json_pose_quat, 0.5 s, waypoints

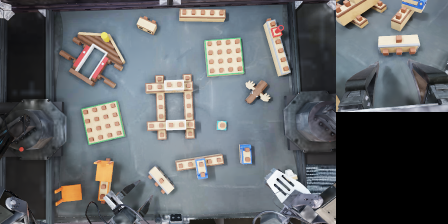R -178 -291 141, -1 0 -100, -71 -70 1, 57. L -209 107 36, 56 -65 -51, -75 -66 1, 56. Camera -8 15 856, 7 1 -100, -3 -100 -1
{"right": {"position": [-0.178, -0.291, 0.141], "rotation": [0.003, 0.923, -0.385, -0.004], "gripper": 0.057}, "left": {"position": [-0.209, 0.107, 0.036], "rotation": [0.209, 0.793, -0.358, 0.446], "gripper": 0.056}}

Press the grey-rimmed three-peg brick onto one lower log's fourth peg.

{"right": {"position": [-0.178, -0.290, 0.140], "rotation": [0.003, 0.923, -0.385, -0.003], "gripper": 0.058}, "left": {"position": [-0.204, 0.100, 0.034], "rotation": [0.213, 0.789, -0.360, 0.450], "gripper": 0.057}}
